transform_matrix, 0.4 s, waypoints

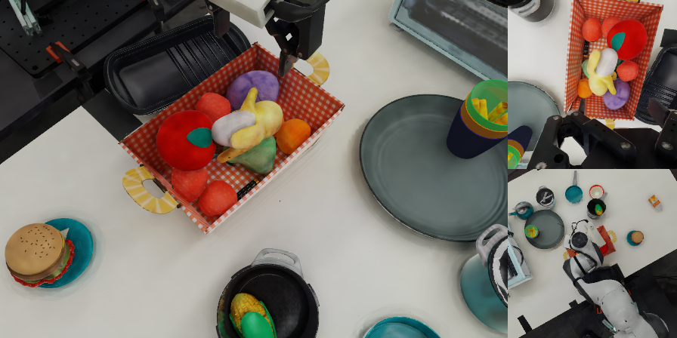R 503 -9 210, -2 -2 -100, -100 -7 3, 88. Camera 727 -265 563, -30 35 -88, 75 66 1
matrix: 0.070 -0.997 -0.024 0.503 -0.997 -0.070 -0.019 -0.009 0.017 0.025 -1.000 0.210; gripper: 0.088

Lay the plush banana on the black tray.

matrix: 0.090 -0.996 0.000 0.521 -0.996 -0.090 -0.002 -0.014 0.002 0.000 -1.000 0.192
